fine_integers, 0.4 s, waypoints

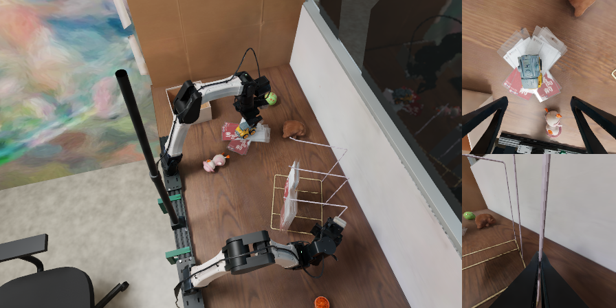R 568 -175 149, 78 61 -16, 62 -79 -1, 3. L 383 355 151, 9 4 -99, 29 -96 -2, 91. Camera 101 -458 1240, 13 51 -85, 97 -24 0
56840,-17503,14853,-20004,-6744,-16927,297,38251,35477,15050,-30745,-4563,-1501,9056

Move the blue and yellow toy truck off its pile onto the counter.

56837,-17503,14879,-19997,-6748,-16930,0,38802,38201,14522,-30960,-5475,298,9100
